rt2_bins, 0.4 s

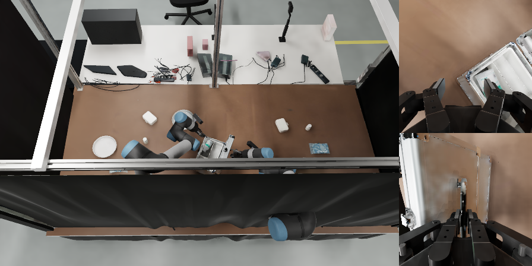R 247 -82 233, 24 65 -72, -25 -68 -69, 10. L 449 136 177, 4 -49 -87, -81 -52 26, 58. Camera -493 146 2055, 45 0 -89, 1 -100 0

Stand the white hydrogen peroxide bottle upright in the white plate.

0 128 128 128 128 128 128 255 100 114 126 145 108 166 80
